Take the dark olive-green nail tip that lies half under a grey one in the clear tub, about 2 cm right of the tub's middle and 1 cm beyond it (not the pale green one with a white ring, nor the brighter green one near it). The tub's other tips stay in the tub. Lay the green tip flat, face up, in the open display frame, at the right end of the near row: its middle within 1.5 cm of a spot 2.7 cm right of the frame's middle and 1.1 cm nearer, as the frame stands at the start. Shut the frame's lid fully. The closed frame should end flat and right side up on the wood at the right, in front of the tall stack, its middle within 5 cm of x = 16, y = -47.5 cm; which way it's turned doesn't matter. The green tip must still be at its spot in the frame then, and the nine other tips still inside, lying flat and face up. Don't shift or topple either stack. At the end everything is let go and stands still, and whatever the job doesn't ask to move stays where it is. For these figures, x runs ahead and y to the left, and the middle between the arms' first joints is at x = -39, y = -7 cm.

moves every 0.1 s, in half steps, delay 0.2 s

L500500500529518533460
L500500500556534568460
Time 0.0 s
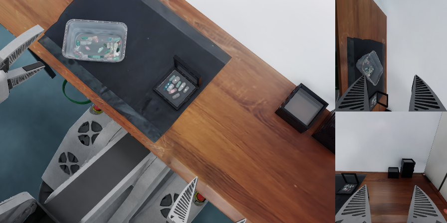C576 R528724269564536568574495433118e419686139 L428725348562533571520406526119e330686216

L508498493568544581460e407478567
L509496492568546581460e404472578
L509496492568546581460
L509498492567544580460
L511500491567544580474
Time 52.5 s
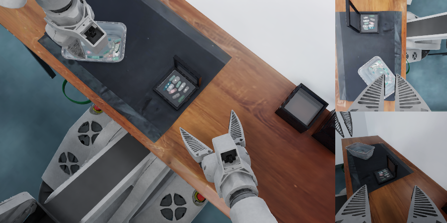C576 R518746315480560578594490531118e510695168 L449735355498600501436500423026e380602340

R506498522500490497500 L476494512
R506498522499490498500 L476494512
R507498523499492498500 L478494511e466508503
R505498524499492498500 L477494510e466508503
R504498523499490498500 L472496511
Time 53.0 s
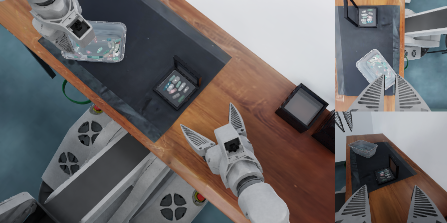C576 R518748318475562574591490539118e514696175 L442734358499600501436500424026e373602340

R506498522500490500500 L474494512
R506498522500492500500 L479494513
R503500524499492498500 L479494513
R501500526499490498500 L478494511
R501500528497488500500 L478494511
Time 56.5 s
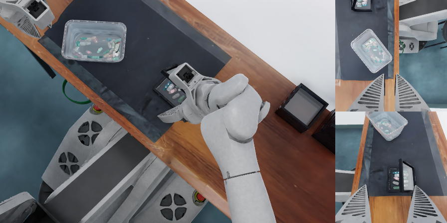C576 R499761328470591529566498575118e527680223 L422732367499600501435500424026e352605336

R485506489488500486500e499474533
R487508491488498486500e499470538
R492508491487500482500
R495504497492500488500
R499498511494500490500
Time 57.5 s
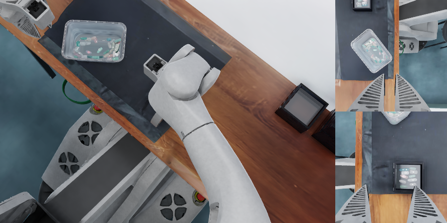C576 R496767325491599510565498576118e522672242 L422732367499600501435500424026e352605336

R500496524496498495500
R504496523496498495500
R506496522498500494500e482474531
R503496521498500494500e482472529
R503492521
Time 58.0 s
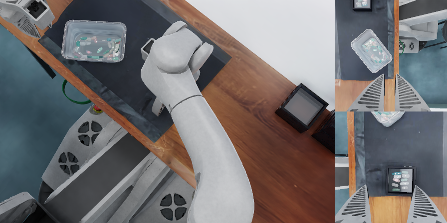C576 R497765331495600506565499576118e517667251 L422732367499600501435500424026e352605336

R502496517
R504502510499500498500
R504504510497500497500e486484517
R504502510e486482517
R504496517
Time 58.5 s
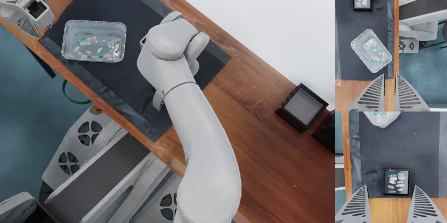C576 R498766334498600504565498576118e513664256 L422732367499600501435500424026e352605336

R506498513499498498500
R505502509
R504500510
R505502509
R508506506
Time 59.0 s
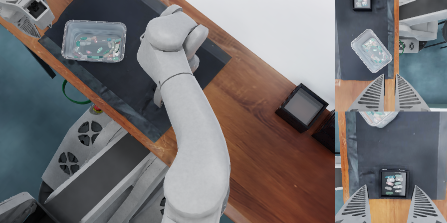C576 R499766337499600503565498576118e510662259 L422732367499600501435500424026e352605336

R508508506e492492509
R505510503e492492509
R506500510
R504500507
hold
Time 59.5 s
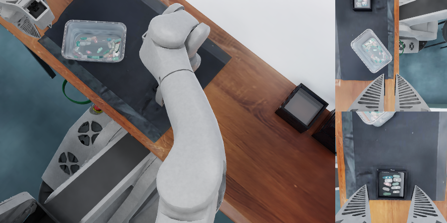C576 R500768338499600503564498577118e509661260 L422732367499600501435500424026e352605336

hold
hold
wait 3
R500510497499502498500
R499520498
R499520498
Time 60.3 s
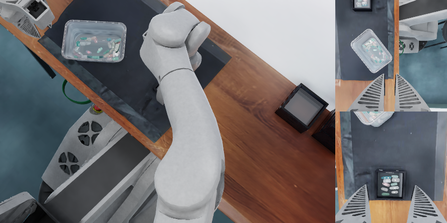C576 R500768339500600503564498577118e508662261 L422732367499600501435500424026e352605336

R500518497
R502516499500502497500
R502516499
R502514499
R502512499
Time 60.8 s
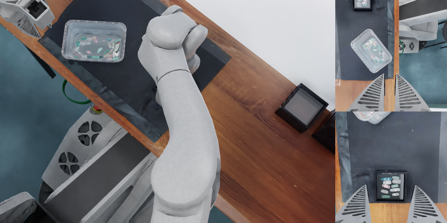C576 R500772339501600503565498576118e507664261 L422732367499600501435500424026e352605336

R502510499
R503512500
R503508500500500500495
R503504500500500500495
R503502500500500500494
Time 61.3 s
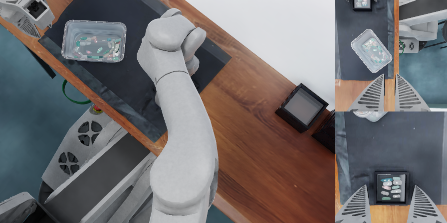C576 R500774338501600502566498575118e506665261 L422732367499600501435500424026e352605336

R503502500500500500494
R502502499499500498494
R500502500499500498494
R500502500500500500494
R502500499500500500494
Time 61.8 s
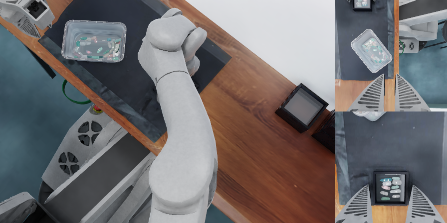C576 R500774339501600502566498575107e506665261 L422732367499600501435500424026e352605336

R500500500500500500494
R498500501500500500494
R498500501502500499494
R501500502502500499494
R500500500500500500494
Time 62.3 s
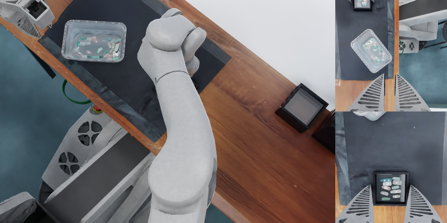C576 R500774338501600502566498575097e506665261 L422732367499600501435500424026e352605336

R498498501501500502494
R498498501500500500494
R498500501500500500494
R498500501500500500494
R502500499500500500495
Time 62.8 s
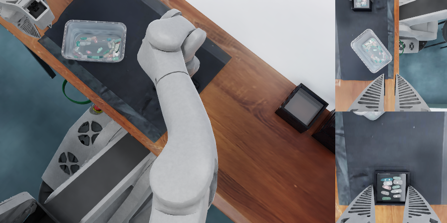C576 R500774339501600502566497575086e506665261 L422732367499600501435500424026e352605336

R502500499500500500495
R500500500500500500507
hold
hold
hold
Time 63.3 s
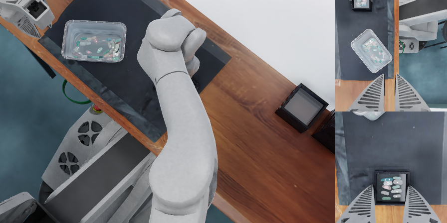C576 R500774338501600502566497575086e506665261 L422732367499600501435500424027e352605336

R500498500
R500494500
R503494497
R506494495
R511496491
R515496490
R518496487
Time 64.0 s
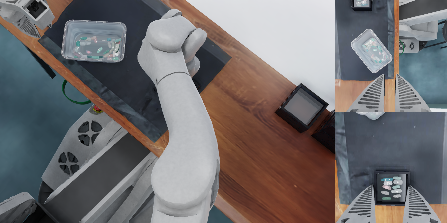C576 R500774338501600502565498576086e507665261 L422732367499600501435500424027e352605336

R521496484
R524496482
R529496478
R532498475
R533498474
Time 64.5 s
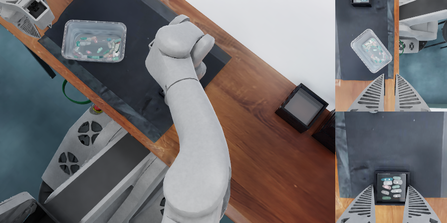C576 R505773334501600503565497576086e512664257 L422732367499600501435500424027e352605336

R532498473
R530498474
R532498475
R533498474
R533498474
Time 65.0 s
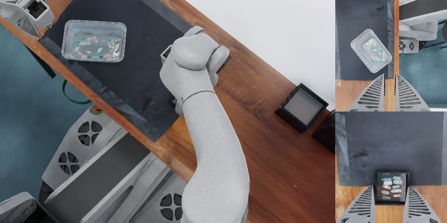C576 R512773328501600502566498575086e518662251 L422732367499600501435500424027e352605336

R533498474
R533498474
R534498476
R534498476
R534498476
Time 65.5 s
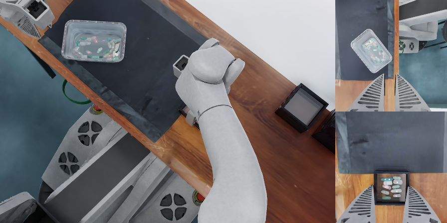C576 R518773322501600502566498575086e523661245 L422732367499600501435500424027e352605336

R534498476
R534498476
R534498476
R534498476
R533496474
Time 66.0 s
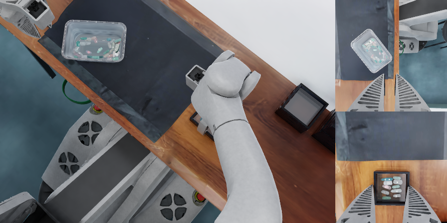C576 R525773316501600502566498575086e527660239 L422732367499600501435500424027e352605336

R532496473
R533498474
R533498474
R532498473
R532498473
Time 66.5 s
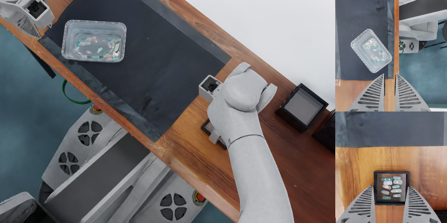C576 R533773310501600503566497575086e530658233 L422732367499600501435500424027e352605336

R532498473
R533498474
R533498474
R532498473
R532496473
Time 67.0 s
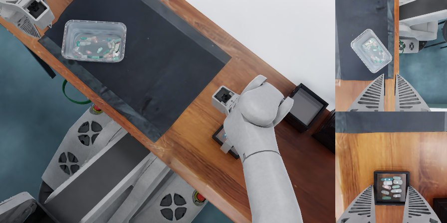C576 R540773304501600503566497575086e533657227 L422732367499600501435500424027e352605336

R532496473
R532498473
R530498474
R530498474
R532498473
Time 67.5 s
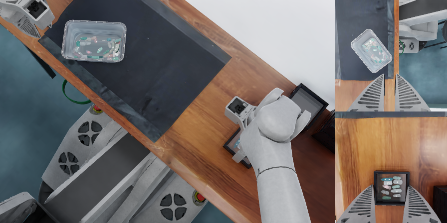C576 R547773298501600503566497575086e534656221 L422732367499600501435500424027e352605336

R535498473
R536498471
R536498471
R535498473
R535496473
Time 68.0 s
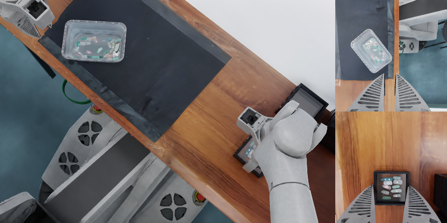C576 R554773292501600503565498576086e535656216 L422732367499600501435500424027e352605336

R535498473
R535498473
R533498471
R535498470
R535498470
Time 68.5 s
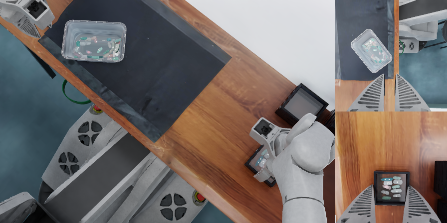C576 R561773286501600503565497576086e536656212 L422732367499600501435500424027e352605336

R533498471
R533498471
R532498473
R530498474
R520498483e502488499
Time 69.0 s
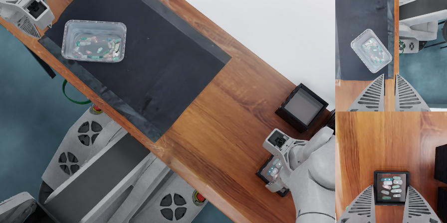C576 R568773280501600503565497576086e536656208 L422732367499600501435500424027e352605336

R518500484e502488499
R519494494
R516496494
R513498491
R512500490
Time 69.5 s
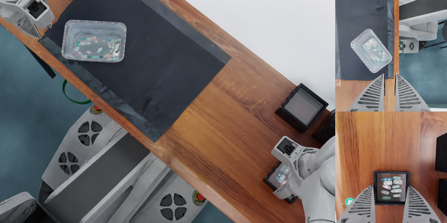C576 R572773276501600502565497576086e536655207 L422732367499600501435500424027e352605336

R511500488
R509502487
R509502487
R509504489
R506506492
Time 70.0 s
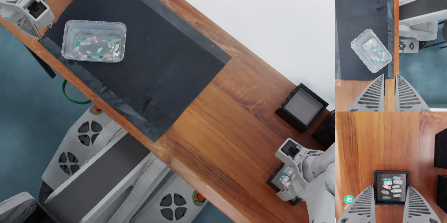C576 R574773275501600503566497575086e536655206 L422732367499600501435500424027e352605336

R502508493e500492506
R500506494e501490507
R504498502
hold
hold
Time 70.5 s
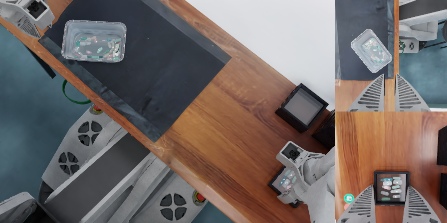C576 R575775273501600502566498575086e536654207 L422732367499600501435500424027e352605336

hold
hold
R500498500500500500534
R500498500500500500534
R500498500500500500521
hold
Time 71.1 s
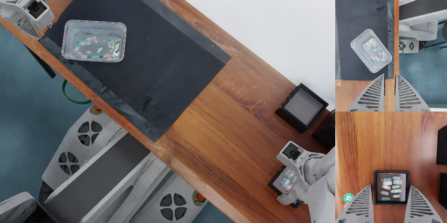C576 R575774273501600502566497575107e536654207 L422732367499600501435500424027e352605336

hold
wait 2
R500486500
R500472500
R495454504
R491444508
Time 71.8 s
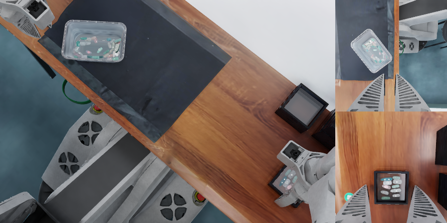C576 R575773274501600502566498575118e536653207 L422732367499600501435500424027e352605336

R486442517
R481444521
R480454520
R483462517
R491478511
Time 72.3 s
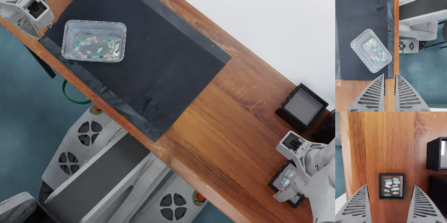C576 R571761277501600502566498575118e537647206 L422732367499600501435500424027e352605336

R498490507e500486506
R498498504e500490506
R504496507
R502496506
R503498503
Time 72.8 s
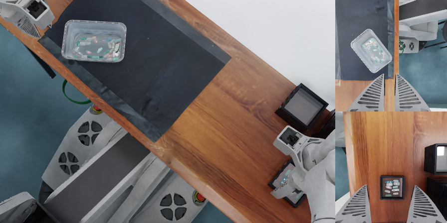C576 R569757278501600502566498575118e537644206 L422732367499600501435500424027e352605336

hold
hold
hold
hold
hold
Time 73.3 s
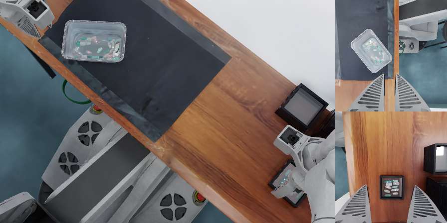C576 R569757278501600502566498575118e537644206 L422732367499600501435500424027e352605336

hold
hold
hold
hold
hold
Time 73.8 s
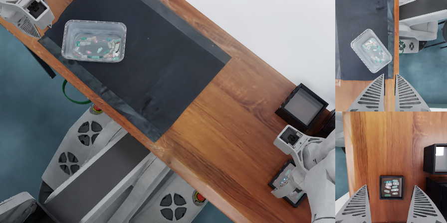C576 R569757278501600502566498575118e537644206 L422732367499600501435500424027e352605336

hold
hold
hold
hold
hold
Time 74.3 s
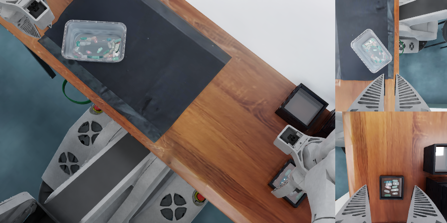C576 R569757278501600502566498575118e537644206 L422732367499600501435500424027e352605336

done
